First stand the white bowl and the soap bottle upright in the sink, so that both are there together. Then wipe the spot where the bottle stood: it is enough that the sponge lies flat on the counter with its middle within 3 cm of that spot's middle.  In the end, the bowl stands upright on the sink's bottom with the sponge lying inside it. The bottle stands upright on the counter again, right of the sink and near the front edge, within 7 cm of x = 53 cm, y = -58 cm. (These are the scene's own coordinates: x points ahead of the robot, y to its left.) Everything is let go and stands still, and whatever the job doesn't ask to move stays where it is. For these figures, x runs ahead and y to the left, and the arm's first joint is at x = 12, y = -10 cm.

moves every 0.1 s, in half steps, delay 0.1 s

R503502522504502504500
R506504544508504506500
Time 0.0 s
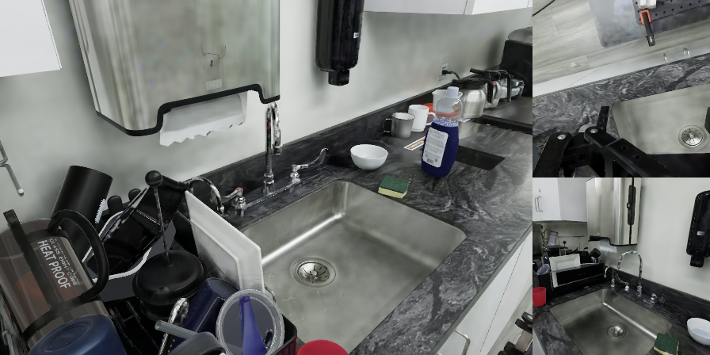C527 R607527372518598502412517457088e652473266

R511506572514508509500
R518508591517510511500
R522510593517510511500
R523510597519510511500
R523508601519510511500
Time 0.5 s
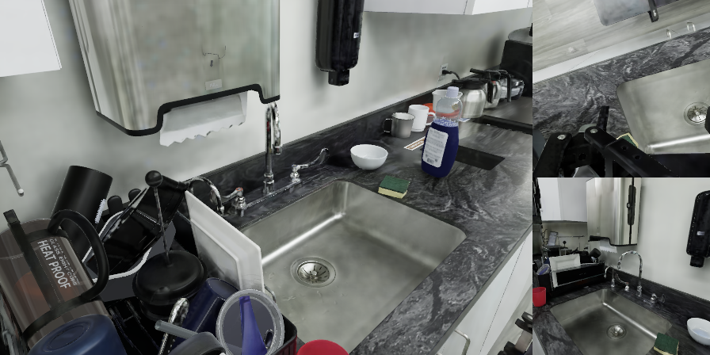C527 R608528384511599510409514462088e651471268

R523508603521510513500
R520506575514508507500
R520506577514508507500
R518504583516508509500
R521504599521508511500
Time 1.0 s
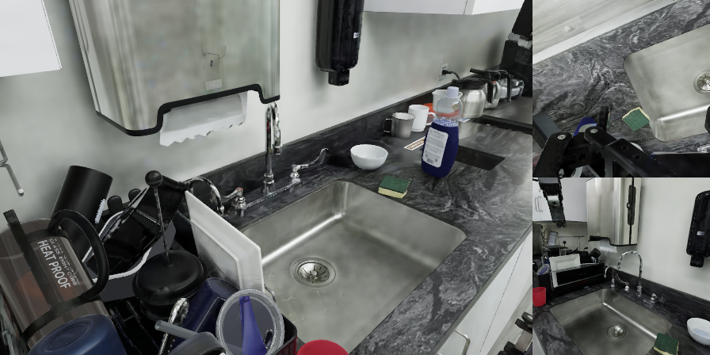C527 R611529399504598519406510468088e649468272

R520504577514508507500
R522504579514508507500
R520502585516508507500
R523500599518510509500
R520500577514508507500
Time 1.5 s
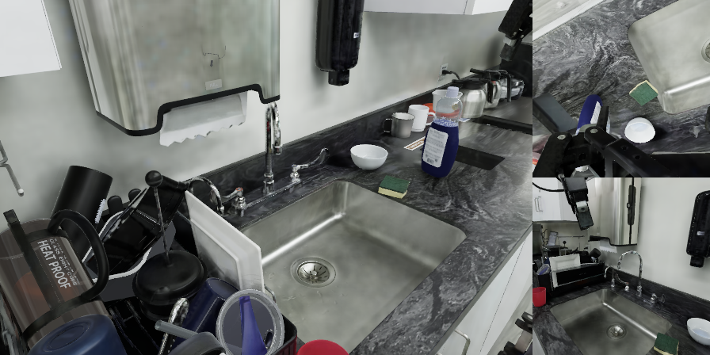C527 R613531413498596529404506474088e648466277

R520500575512508505500
R515498571512506505500
R515496571512506507500
R513498565510506508500
R511498556510504506500
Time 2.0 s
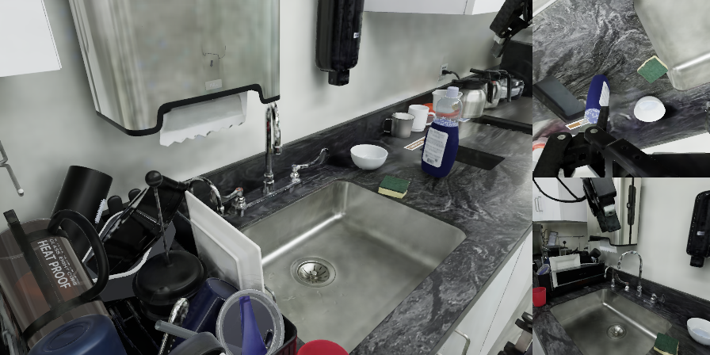C527 R616532425495593537402504479088e646463284

R506498548508504506500
R504496540506502506500
R504496534506502506500
R503496532504502506500
R501496530504502506500
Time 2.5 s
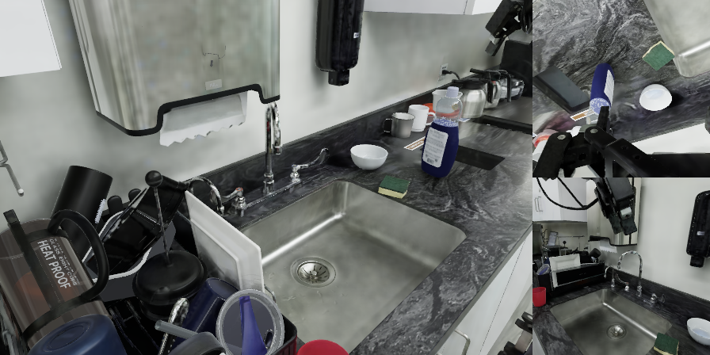C527 R617532431495591541402502482088e644462287

R501496532504502506500
R501496526504500506500
R499496520
R499496516
R497494512
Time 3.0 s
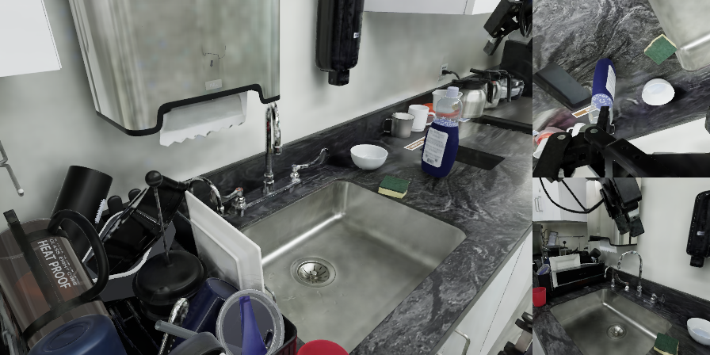C527 R618532434494590542401501483088e644462289

R497494512
R496494510
R496494510
R496496506
R496498504
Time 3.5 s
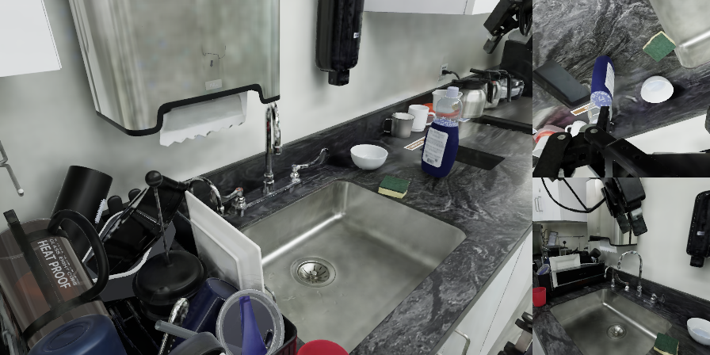C527 R618532435492590543402500483088e644462290

hold
hold
hold
hold
hold
R503508520502508500478
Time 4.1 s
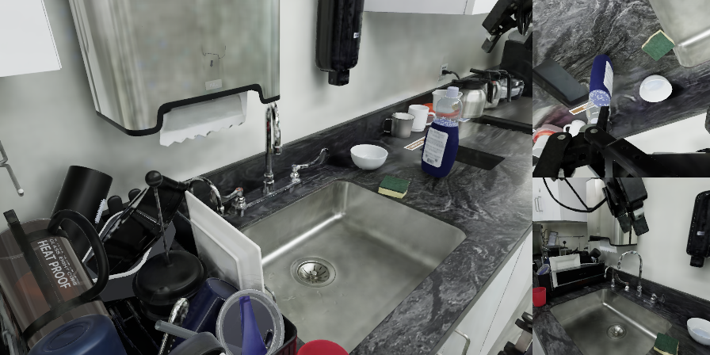C527 R618532436492590543402500482088e644461291

R506518540506514498478
R509530566508524498482
R514540583510532498493
R520542591510534496500
R522542595510536494500
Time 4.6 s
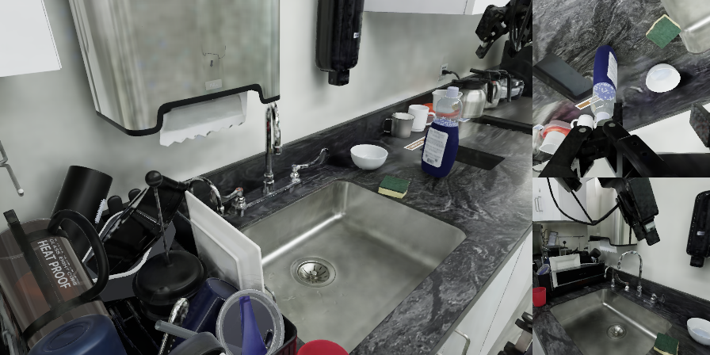C527 R618535444494588548400499491066e640460297

R521540597510536492500
R519540599510538492500
R516530577508530494500
R516532579508530496500
R518532583510530496500
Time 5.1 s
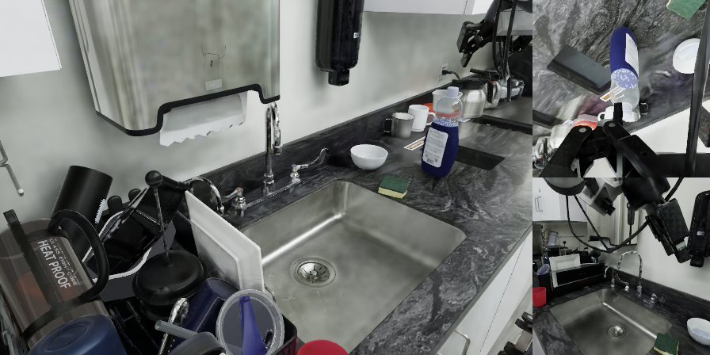C527 R620542459506585553400501510066e632459313

R520534591512534495500
R517528573510528496500
R516532577510528496500
R516534581510530496500
R518536591512532497500
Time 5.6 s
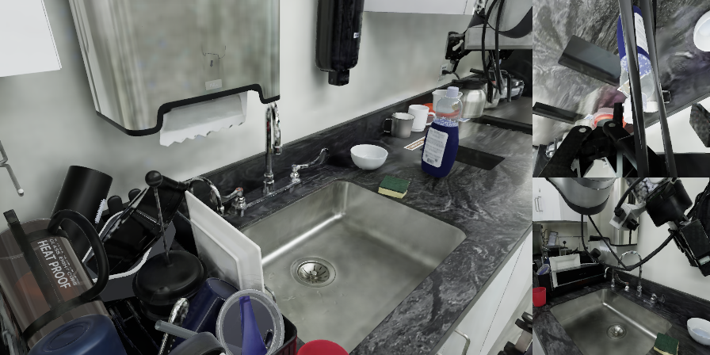C527 R622547473516582555403501526066e626462326

R516530575510526498500
R517534573508524498500
R521532569508522498500
R523530563508520498500
R523530557508518496500
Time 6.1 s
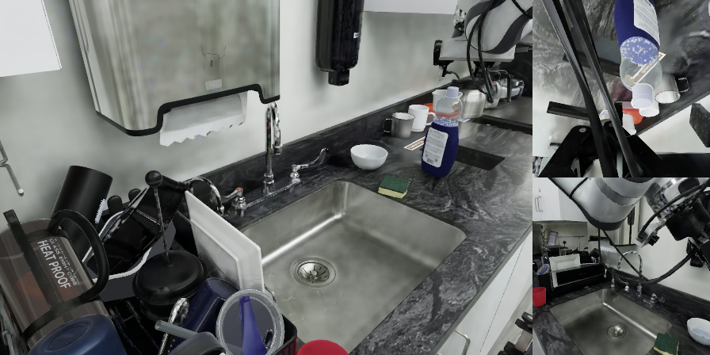C527 R622553485524579556408500539066e622467338

R520526547506514496500
R518522539506512498500
R517520529504508498500
R517516523504508498500
R517516519504506498500
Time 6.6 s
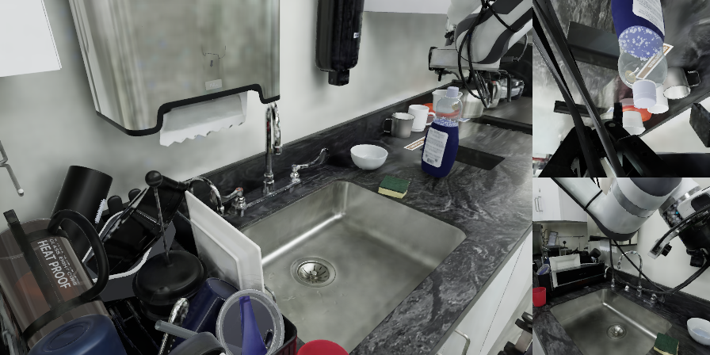C527 R624557492528578556410500544066e619471346

R515516517504506500500
R515516517504506500500
R515516515
R515512511
R512508507
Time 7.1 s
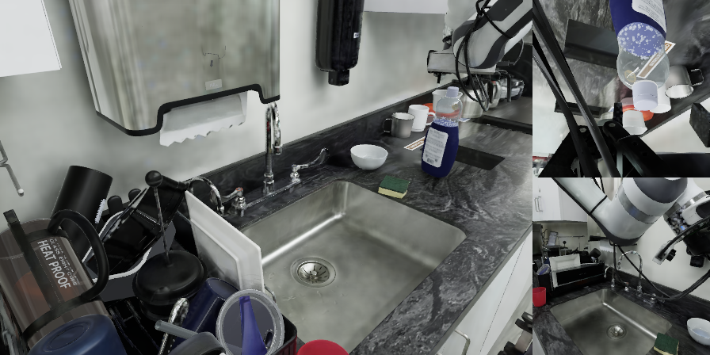C527 R625559495529577557411500545066e618473348

R512506503
R512504501
R512504501
R512504499
R510504500
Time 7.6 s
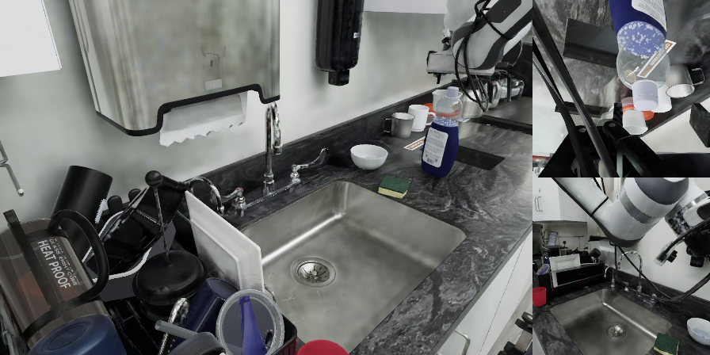C527 R626560495529577557411500546066e618473349

R506504500
hold
hold
R496500498
hold
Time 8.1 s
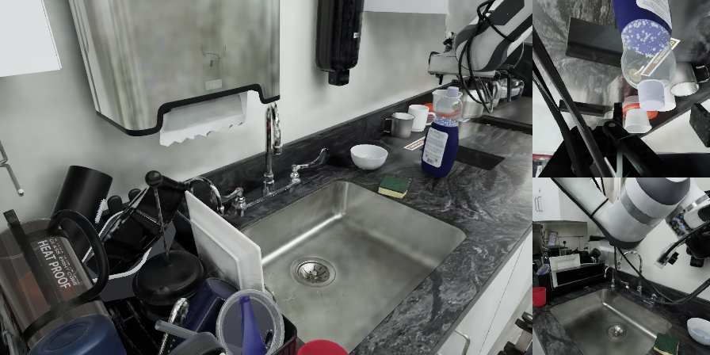C527 R627560495530576557412500547066e618473350

hold
hold
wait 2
R502506506498500500496
R505514514
R509526522
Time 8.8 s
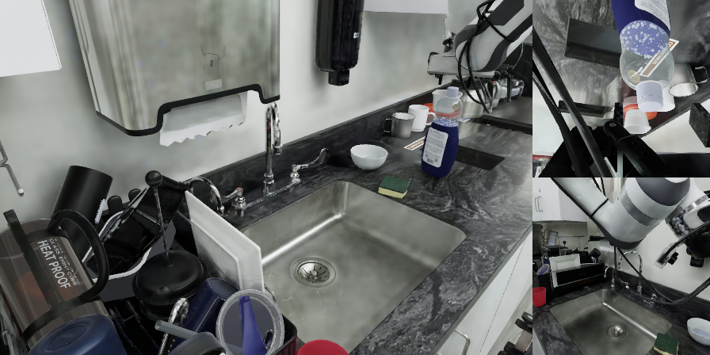C527 R627561495530577557412500547063e618474350

R513536529
R512542533
R512542535
R508538534
R505532530
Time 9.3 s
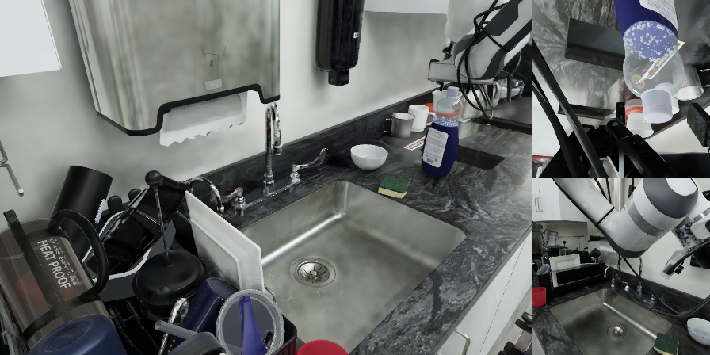C527 R630566499531577556412500547062e618477354

R503524526
R501518522
R499512516
R499510514
R498508510
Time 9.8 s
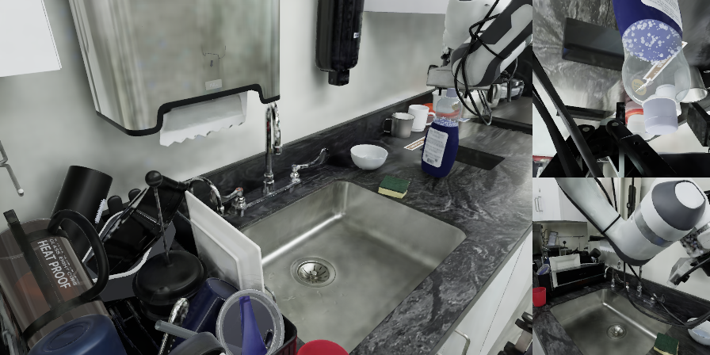C527 R631569502531576557412500548062e618479357

R496506508
R496506506500498500460
R496506506500498500460
R496506506498498500460
R498504504498498500460
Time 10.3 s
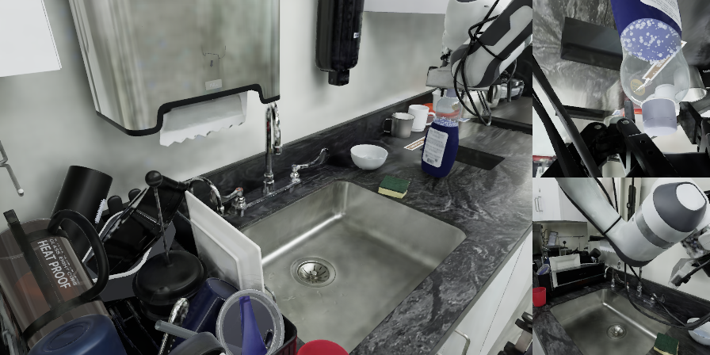C527 R631570503531576557412500547042e618480358

R500504502498498500463
R502508500498500500470
R502508498498500500470
R500508498498500500470
R500508498
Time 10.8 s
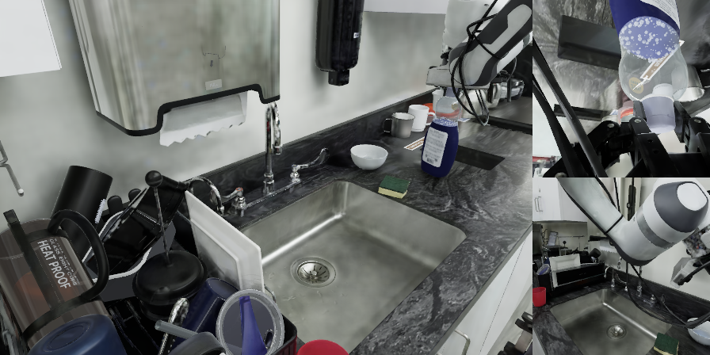C527 R630569503530577557412500547030e618480358

R500508498
R500508498
R500508498
R500494498
R500480498
R493460484
R487442473
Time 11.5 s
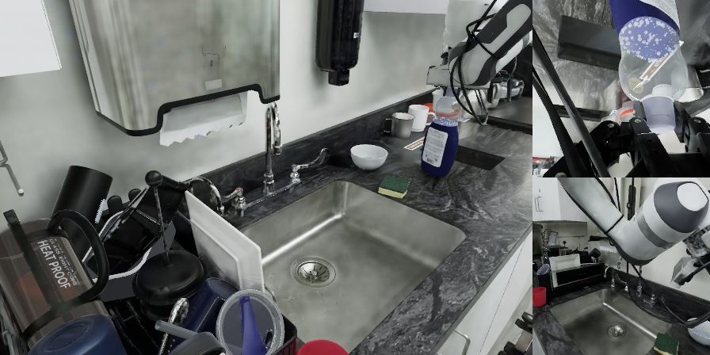C527 R630569503529577557411500546030e618480358

R478426453
R469410435
R475410439
R486412451
R500420464506502500490
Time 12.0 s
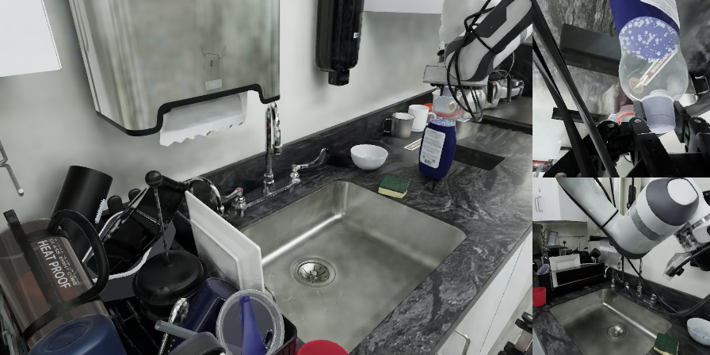C527 R626567499529578555411501546030e617478355

R507430474506504498490
R509436484506502498490
R504440492508502500490
R498450500508502502490
R496466502
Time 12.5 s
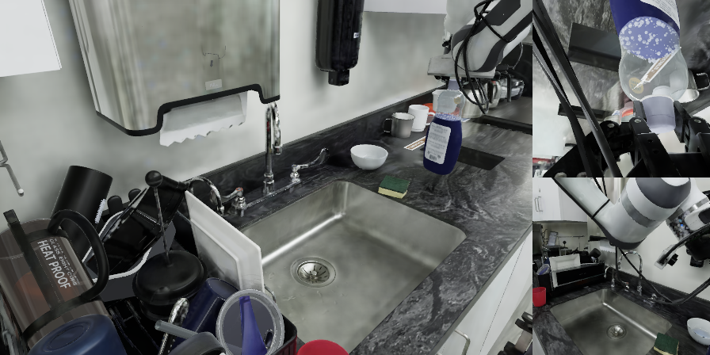C527 R627561495530578555411501546030e618474350

R496486504
R496500506
R498508506
R500508508
R500506510
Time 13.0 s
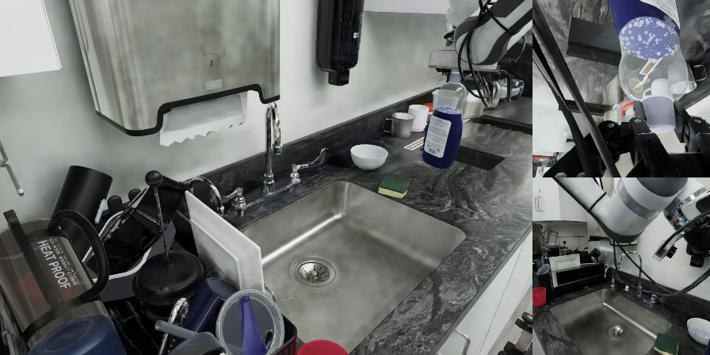C527 R626557494530577557412500547030e619472348

R500504510
R500502510
R500500510
R500498510
R500496510
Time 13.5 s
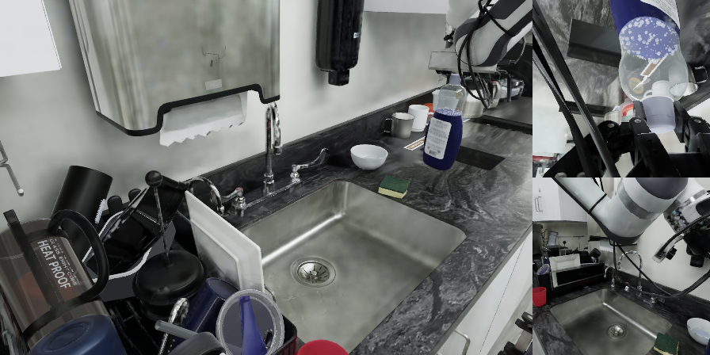C527 R626558494530577556412500547030e619472348

R489496488500502500490
R480498467500506500490
R469500437500510500490
R462500410498514500490
R461498394496514500490
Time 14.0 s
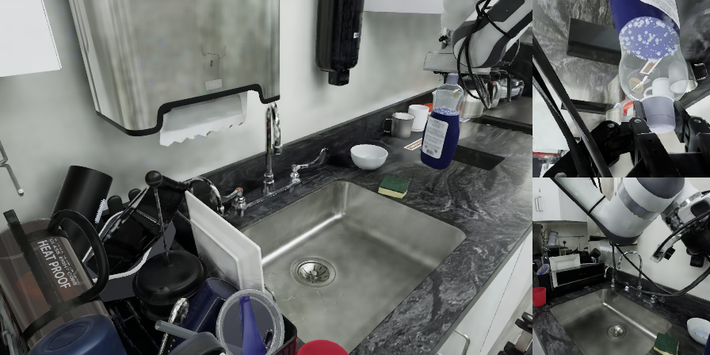C527 R624558493532576557413500550030e618472347

R462494380496514502490
R466492373496514502490
R468494369496516502490
R479494393496512502490
R477496395496512502490
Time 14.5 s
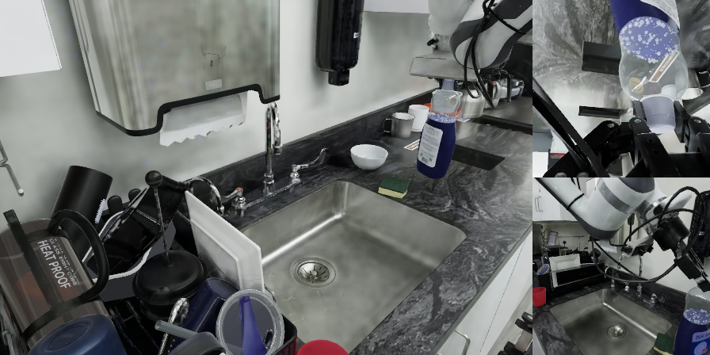C527 R616558478538576554418500558030e617467338

R475496393496512502490
R471496383496514500490
R473496401496510500490
R471494397496508500490
R469492393498510500490
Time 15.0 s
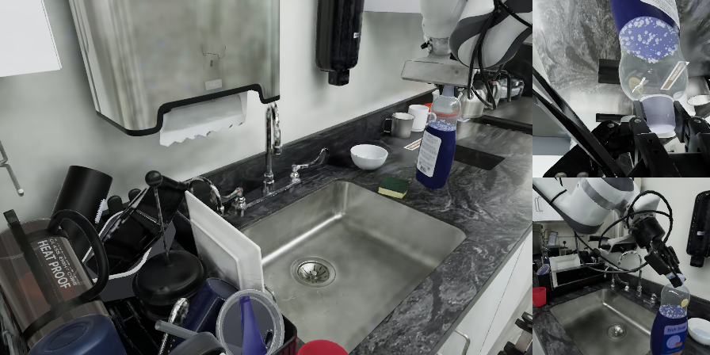C527 R610559465541576550423499564030e619463330

R469492383498512498490
R475492401498508498490
R473492399498508498490
R475492395498510498490
R473492387498514498490
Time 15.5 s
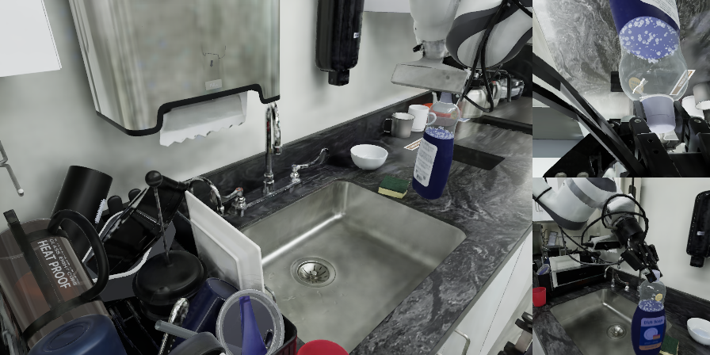C527 R604559452544576547428499570030e621461323

R478492405498510498490
R478508405496510498490
R479526403496512500490
R477540397496514500490
R482562411494514498490
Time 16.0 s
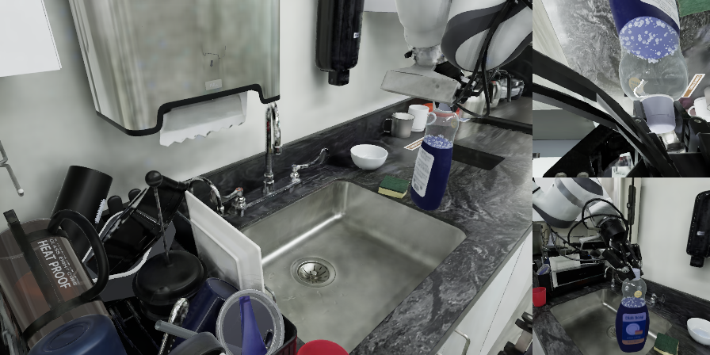C527 R598560440548576544434498575030e623460318

R489578426494512498490
R497590444494512498490
R502570460494510498490
R503576474496508498490
R499580482496506500490
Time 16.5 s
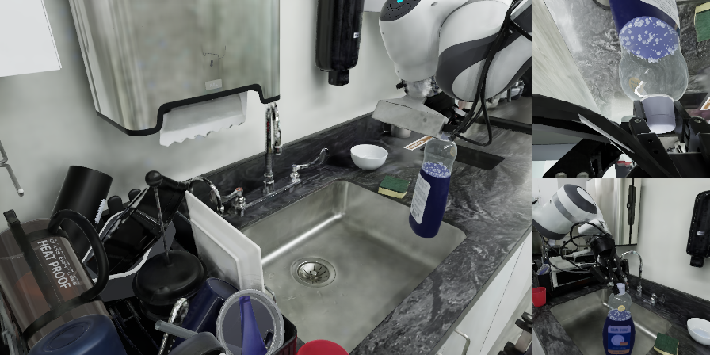C527 R596573431552576539441499580030e619461321

R497592484498504500490
R499574486
R503580488496504498490
R505580488
R506578492496504498490
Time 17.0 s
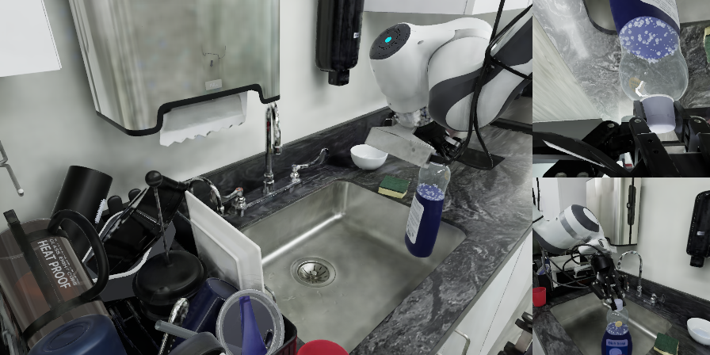C527 R595588429553576537444499583030e613464328

R508564494
R508556496498504500490
R508548496
R508542496
R508536494
